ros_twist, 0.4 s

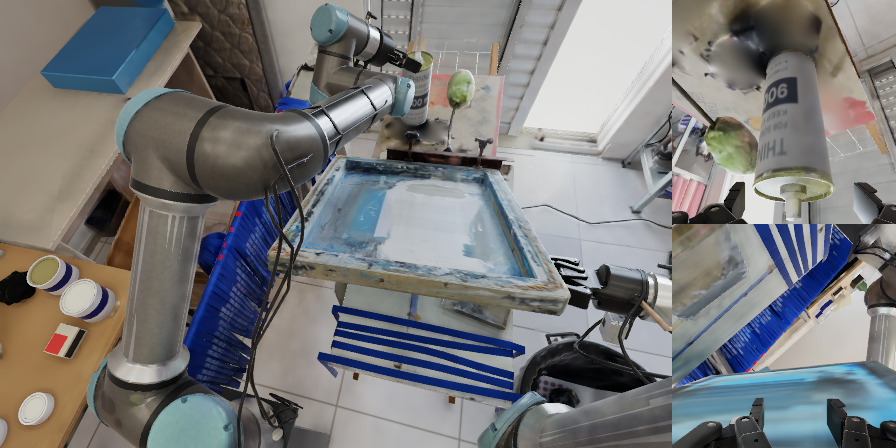R 375 -154 175, 13 99 -12, -77 17 62, 55. L 916 124 192, 62 -43 -66, 57 82 -1, 87. Camera 58 16 775, 49 24 -84, 25 -96 -13

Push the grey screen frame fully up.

right_twist: {linear: {x: 0.000, y: 0.000, z: 0.000}, angular: {x: 0.00, y: 0.00, z: 0.00}}
right_gripper: {position: 0.056}
left_twist: {linear: {x: 0.000, y: 0.001, z: 0.001}, angular: {x: 0.00, y: 0.01, z: 0.00}}
left_gripper: {position: 0.088}
